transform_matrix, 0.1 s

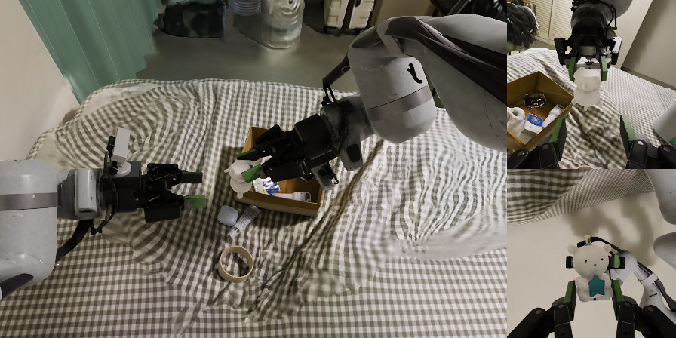R 411 4 299, -28 92 -28, -93 -19 30, 46. L 381 91 279, 12 -98 -17, -92 -17 34, 66. Camera 53 3 834, 55 -2 -83, -4 -100 0
right matrix: -0.223 -0.934 -0.280 0.411 -0.346 -0.192 0.918 0.004 -0.911 0.302 -0.281 0.299; gripper: 0.046
left matrix: 0.361 -0.925 0.122 0.381 -0.114 -0.173 -0.978 0.091 0.926 0.339 -0.168 0.279; gripper: 0.066

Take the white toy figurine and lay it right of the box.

right matrix: 0.021 -0.940 -0.340 0.449 -0.573 -0.290 0.766 -0.058 -0.819 0.179 -0.545 0.281; gripper: 0.006
left matrix: 0.362 -0.924 0.125 0.383 -0.111 -0.176 -0.978 0.091 0.925 0.340 -0.167 0.278
